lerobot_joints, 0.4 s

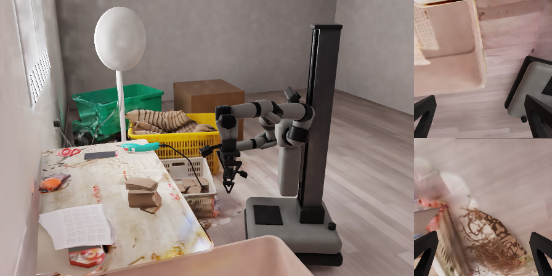R joints 8 52 -11 -126 -55 -63 -84, 343 -174 -240, -2 4 -100, 1 100 4, 89. L joints -107 40 -134 -16 52 64 -99, 350 576 215, 0 1 -100, 26 -97 -1, 89. Torso joints 141. Base. Camera 354 1969 859, 5 -94 -34, -100 -6 0
{"right_j1.pos": 8.3, "right_j2.pos": 52.3, "right_j3.pos": -11.4, "right_j4.pos": -125.9, "right_j5.pos": -54.9, "right_j6.pos": -63.3, "right_j7.pos": -83.6, "right_grip.pos": 99, "left_j1.pos": -106.6, "left_j2.pos": 40.4, "left_j3.pos": -134.3, "left_j4.pos": -16.4, "left_j5.pos": 52.2, "left_j6.pos": 64.3, "left_j7.pos": -99.0, "left_grip.pos": 99, "t1.pos": 141.5, "forward.pos": 0.0, "left.pos": 0.0, "turn_left.pos": 0.0}

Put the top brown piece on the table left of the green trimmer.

{"right_j1.pos": 8.3, "right_j2.pos": 52.3, "right_j3.pos": -11.4, "right_j4.pos": -125.9, "right_j5.pos": -54.9, "right_j6.pos": -63.3, "right_j7.pos": -83.7, "right_grip.pos": 99, "left_j1.pos": -106.6, "left_j2.pos": 40.4, "left_j3.pos": -134.3, "left_j4.pos": -16.4, "left_j5.pos": 52.2, "left_j6.pos": 64.3, "left_j7.pos": -99.0, "left_grip.pos": 99, "t1.pos": 141.5, "forward.pos": 19.0, "left.pos": 6.2, "turn_left.pos": -2.2}
